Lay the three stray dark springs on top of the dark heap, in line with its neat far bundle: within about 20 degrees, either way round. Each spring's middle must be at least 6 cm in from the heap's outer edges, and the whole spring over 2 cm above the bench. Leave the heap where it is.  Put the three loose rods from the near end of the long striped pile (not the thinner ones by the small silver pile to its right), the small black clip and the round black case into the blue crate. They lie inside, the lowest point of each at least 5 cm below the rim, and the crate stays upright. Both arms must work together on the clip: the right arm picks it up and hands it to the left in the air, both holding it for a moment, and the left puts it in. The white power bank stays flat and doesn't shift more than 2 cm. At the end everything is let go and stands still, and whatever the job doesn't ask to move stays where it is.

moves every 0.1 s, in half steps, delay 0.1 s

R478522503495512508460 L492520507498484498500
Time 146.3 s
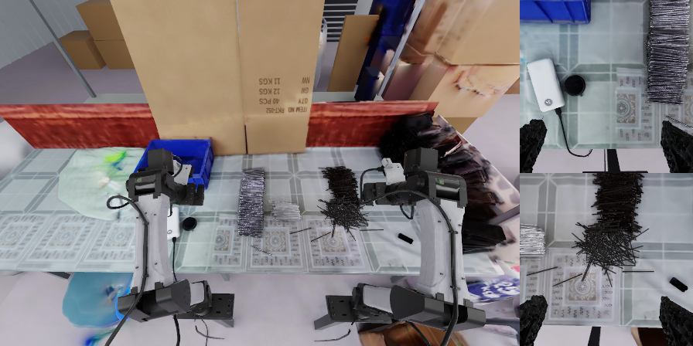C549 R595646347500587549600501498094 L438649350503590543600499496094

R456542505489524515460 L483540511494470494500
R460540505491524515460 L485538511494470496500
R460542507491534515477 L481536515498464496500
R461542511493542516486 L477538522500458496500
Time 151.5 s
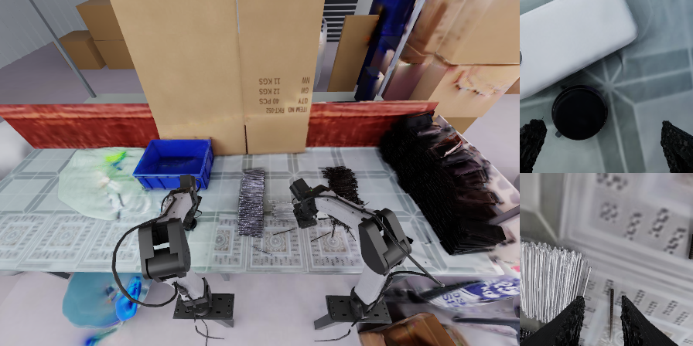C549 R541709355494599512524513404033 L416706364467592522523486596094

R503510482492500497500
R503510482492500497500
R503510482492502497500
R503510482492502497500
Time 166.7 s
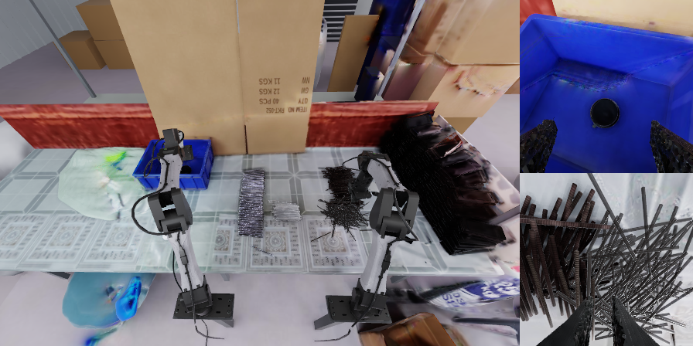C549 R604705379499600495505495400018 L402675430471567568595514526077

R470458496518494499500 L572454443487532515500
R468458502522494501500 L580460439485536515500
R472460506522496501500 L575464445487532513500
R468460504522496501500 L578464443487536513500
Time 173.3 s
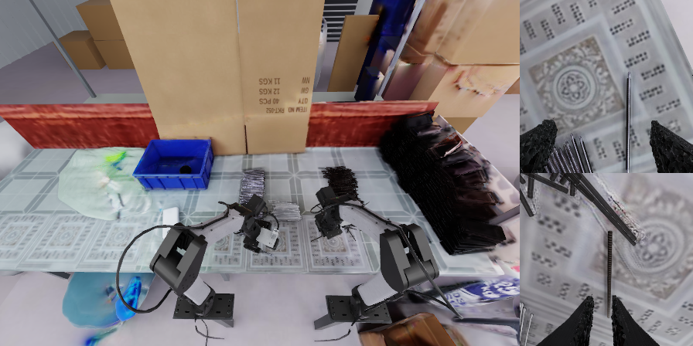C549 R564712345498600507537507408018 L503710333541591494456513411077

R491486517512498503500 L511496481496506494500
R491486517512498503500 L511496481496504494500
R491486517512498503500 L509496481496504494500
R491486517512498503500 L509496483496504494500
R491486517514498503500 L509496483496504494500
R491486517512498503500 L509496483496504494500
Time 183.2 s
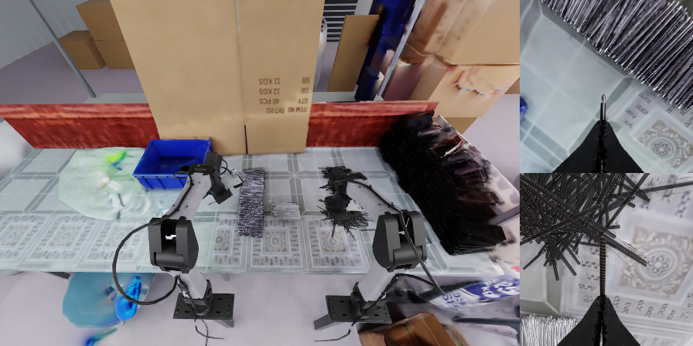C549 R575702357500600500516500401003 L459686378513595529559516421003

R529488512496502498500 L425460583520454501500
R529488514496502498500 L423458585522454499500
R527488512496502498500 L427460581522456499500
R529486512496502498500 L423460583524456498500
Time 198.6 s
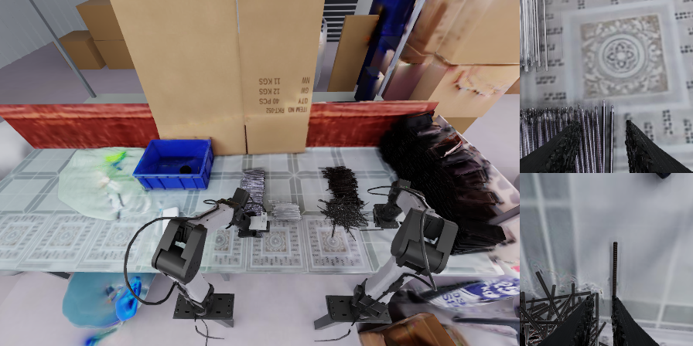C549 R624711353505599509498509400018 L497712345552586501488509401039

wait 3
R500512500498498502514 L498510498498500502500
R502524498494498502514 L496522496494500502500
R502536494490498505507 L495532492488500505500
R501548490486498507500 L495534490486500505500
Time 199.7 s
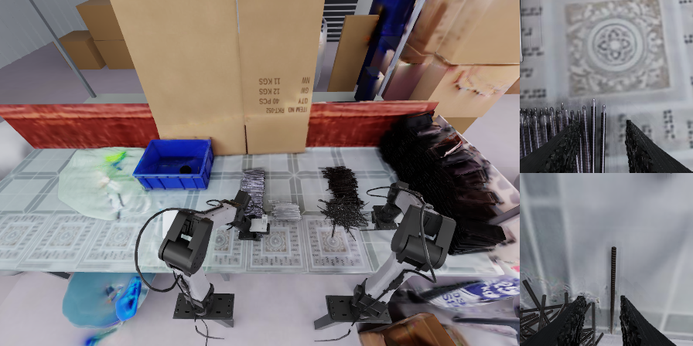C549 R624716353503600505499505400031 L496718344549587494487501401039

R497540488488500507500 L495520492492500505500
R495540488486500507500 L495524490490500505500
R495542486486500507500 L493528490488500505500
R493538488486500507500 L491528491490498507500
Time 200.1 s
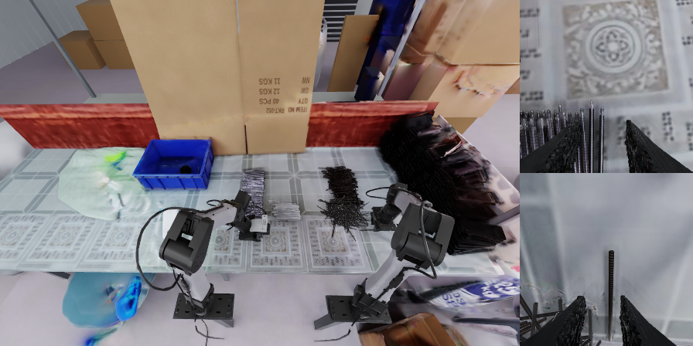C549 R624718352502600503499503400031 L497718343551586493487500401039

R495532490488500505500 L489528493493498509500
R495526490490500505500 L486528495493498511500
R495524492492500505500 L486528495493498511500
R497522492492500505500 L486528495493498511500
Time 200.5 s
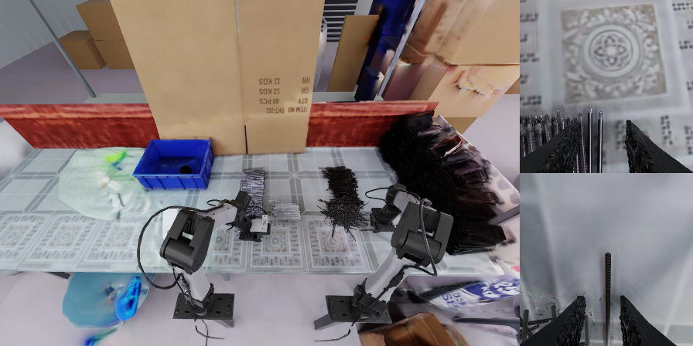C549 R624719352501600502499502400031 L498718343552585492486499401039

R495524492492500505500 L484528495495498512500
R495522490492500505500 L484526497495496512500
R495522490492500505500 L482526497495496512500
R495522490492500505500 L484526495495498512500
R495522490492500505500 L482526495495498512500
R495524490490500505500 L482528495495498512500
R497522490492500505500 L482526497495496512500
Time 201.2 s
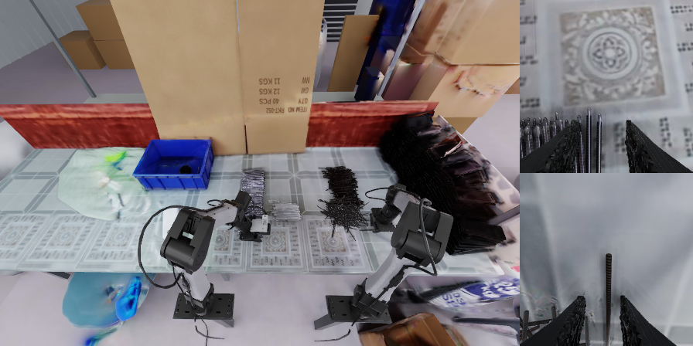C549 R624720352501600501499501400031 L498718343552585491486499401039

R497518492492500503500 L482528497495496512500
R497518492492500503500 L482528497495498512500
R497518492492500503500 L482528495495498512491
R495518492492500505500 L482528495495496512491
R495518492492500505500 L482526495495496512494
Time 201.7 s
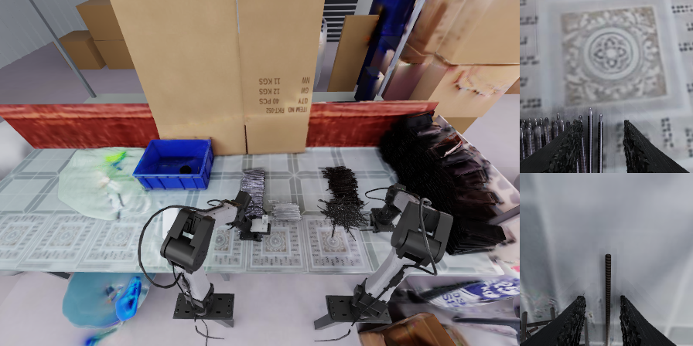C549 R624720352501600501499501400031 L498718343553585492486500401031

R497518492492500505500 L482526493495496512500
R497518492492500505500 L482526493495496512500
R497518492492498503500 L482526493495496512500
R497518492492500503500 L480526493493496514500
R497518492492500505500 L482526493493496514500
R495518492492500505500 L482526493493496512500
R495518492492498505500 L482524493495496512500
R497518492492500503500 L482524493495496512500
R497518492492500503500 L482526493495496512500
R497518492492500505500 L482526493495496512500
R497518492492500505500 L482526493493496512500
R495518492492500505500 L482526493493496512492
R497518492492500503500 L482526493493496512492
R497518492492500503500 L482524493495496512495
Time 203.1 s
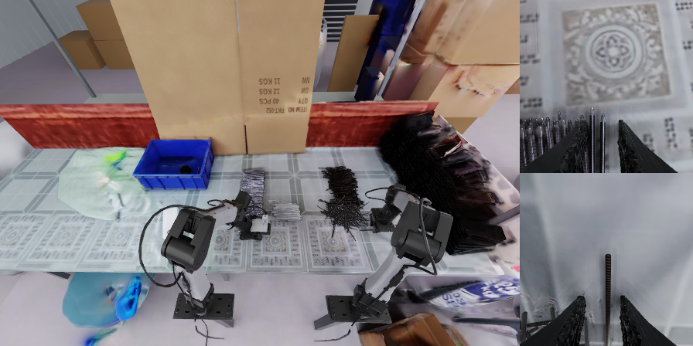C549 R624720352501600501499501400031 L498719344552585492486500401023

R495518492492500505500 L483520491495498510500
R495518492492500505500 L483520491493498511500
R497518492492500505500 L483520491493498511500
R497518492492500503500 L483520491493496511500
R497518492492500503500 L483520491493496511500
R497518492492500505500 L483520491493496511500
R497518492492500505500 L483520491493498511500
R495518492492500505500 L483520491493498511500
R495518492492500503500 L483520491493498511500
R497518492492500503500 L483520491493496511500
R497518492492500505500 L483520491493496511500
R495518492492500505468 L483520491493496511477
R497518492492500503469 L483520491493498511477
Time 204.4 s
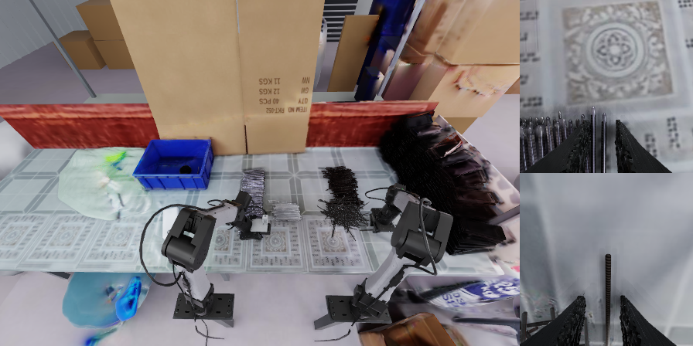C549 R624720352501600501499501400013 L498719345552585493486501401008

R498518494494498502487 L483520485491498511492
R498518494494498502500 L483518485491498511495
R496518496 L483518485491498511495
R496518496 L483518485491498511495
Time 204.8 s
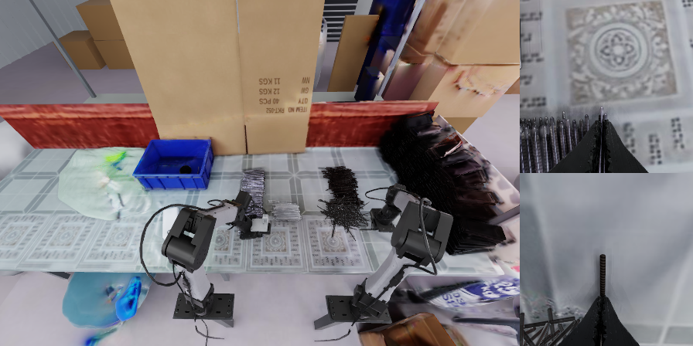C549 R624720351501600500499500400003 L498719345552585494486501401006

R496518496 L483518485491498511495
R496518496 L483518485491498511495
R496518496494500502498 L483518485491498511495
R496518496 L483518485491498511495
R496518496 L483518485491498511495
R496518496 L483518485491498511495
R496518496 L483518485491498511495
R496518496 L483518485491498511495
R496512496 L481490483495492514495
R496504496 L481460479499488518495
R496504496 L481452479499488518495
R494498498 L473428490503484518495
R494492498 L470412508507478514495
R494486498 L467396520511476513495
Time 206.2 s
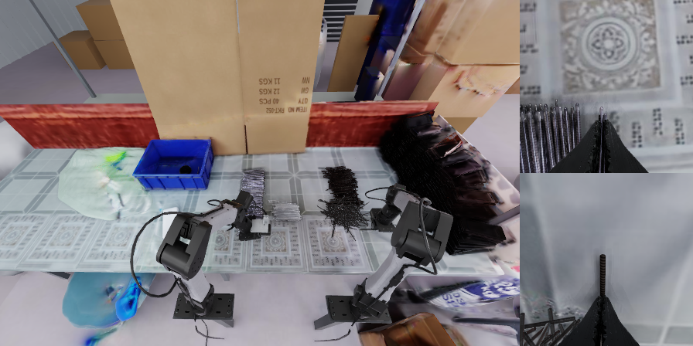C549 R624720352501600500499500400003 L495714342543590496491500400006

R492480497 L459400543513468511495
R492472497 L445414554511462509495
R490470495 L439432554505460510495
R489466493 L432442559505458508495
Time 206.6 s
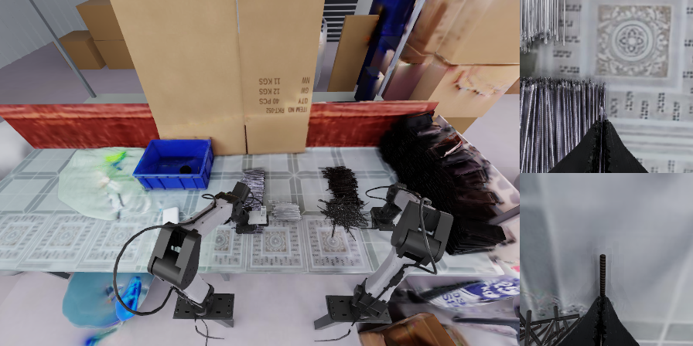C549 R625718352501600500499500400003 L489704349537593506505505400006

R489462493 L434442562508460505495
R489460493 L438448562508460505495
R490454495 L438450564508460505495
R488450495 L438452568508460503495
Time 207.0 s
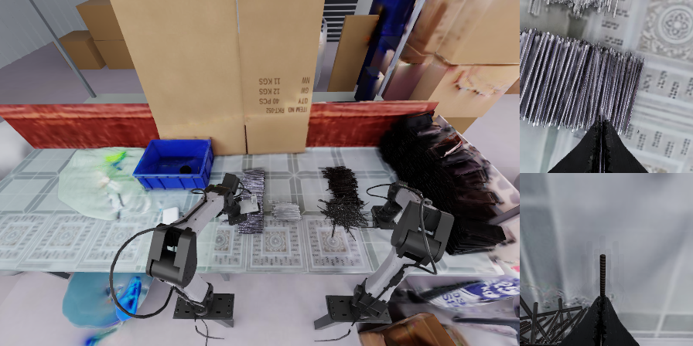C549 R625716352500600499499499400003 L481699357533593515521508403006

R486448497 L438456566508460503495
R484446499 L434458568508458501495
R480444499 L434456568510458501495
R480444499 L436456568512460499495
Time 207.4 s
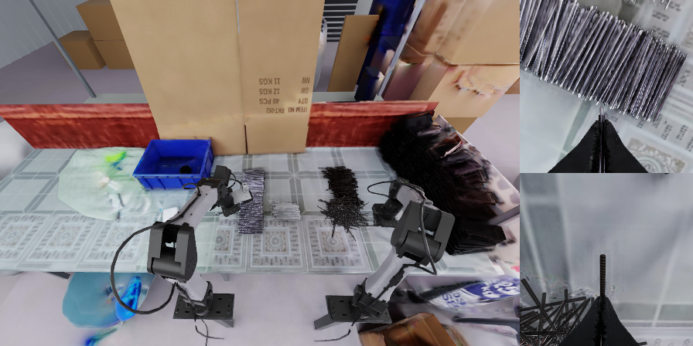C549 R624712353499600498499498400003 L471695368527593524541512409006

R476444502500502500498 L434454570514458499495
R476444502 L435452572514458497495
R474444504 L437450574516460497495
R472446506 L435448578518460497495
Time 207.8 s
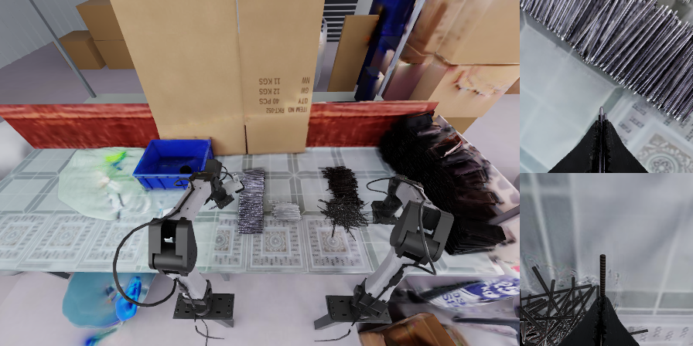C549 R622709355499600498500498400003 L462692377521593531557514419006

R470446508 L433448581520458497495
R470448508 L435446580522460497495
R470452508 L433444585526460494495
R468458508 L432440589528458494495
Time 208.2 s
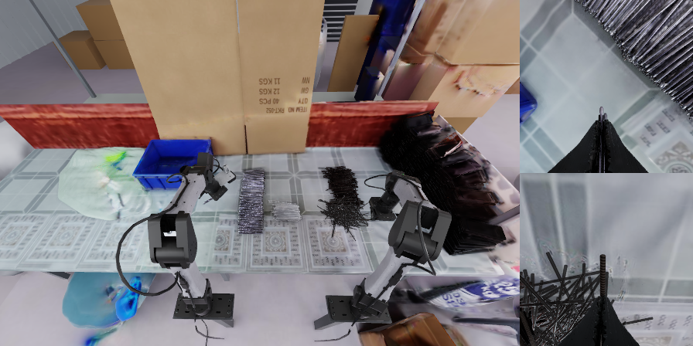C549 R620706358499600498500498400003 L453689386516591538570516431006

R468462506 L432440589528460494495
R468466508 L430438591530460492495
R468470508 L428438591530460492495
R468474508 L430438587530460492495
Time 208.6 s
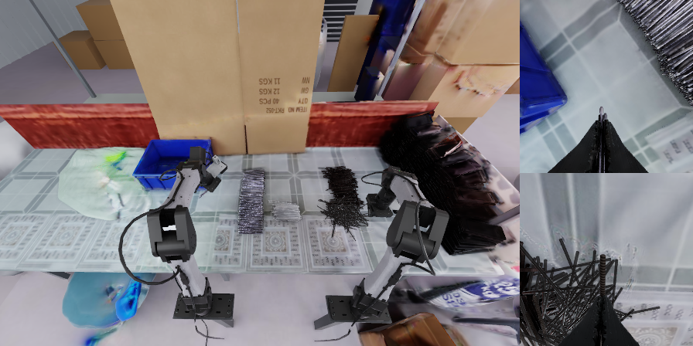C549 R617703361500600500500500400003 L444686396511588546582518445006

R466480508 L428434591532460492495
R466484508496506500498 L428434591533460490495
R468486508496506500498 L428432589533462490495
R468490508494506502498 L424432589535462490495
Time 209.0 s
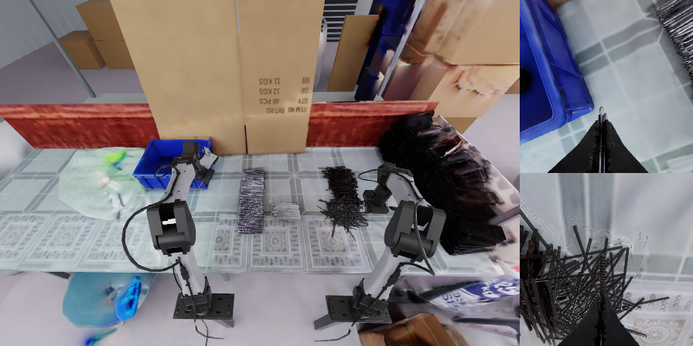C549 R613702364501600502500502400003 L436683406506584554591518462006

R470492508494504502498 L422430591535462488495
R470492508494504502498 L426430589535464490495
R468492506494504502498 L424430589537464488495
R466492508494504502498 L424428587539464487495
